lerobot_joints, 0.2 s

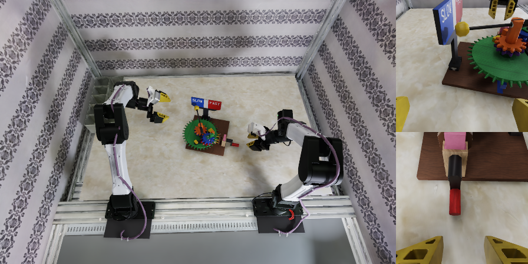R joints -6 90 45 -35 -47 -79, 281 -216 70, 21 71 -67, 97 -25 4, 34. L joints 4 134 107 -76 73 103, 427 159 132, -3 -95 -30, -100 3 -1, 89. Camera -177 22 957, 50 0 -87, -2 -100 -1
{"right_j1.pos": -6.0, "right_j2.pos": 89.7, "right_j3.pos": 45.1, "right_j4.pos": -35.0, "right_j5.pos": -46.8, "right_j6.pos": -79.3, "right_grip.pos": 36, "left_j1.pos": 4.4, "left_j2.pos": 133.8, "left_j3.pos": 106.9, "left_j4.pos": -75.5, "left_j5.pos": 72.7, "left_j6.pos": 103.1, "left_grip.pos": 96}

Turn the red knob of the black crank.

{"right_j1.pos": -9.3, "right_j2.pos": 89.0, "right_j3.pos": 48.7, "right_j4.pos": -45.7, "right_j5.pos": -47.8, "right_j6.pos": -85.4, "right_grip.pos": 36, "left_j1.pos": 4.4, "left_j2.pos": 133.8, "left_j3.pos": 106.9, "left_j4.pos": -75.5, "left_j5.pos": 72.7, "left_j6.pos": 103.1, "left_grip.pos": 96}
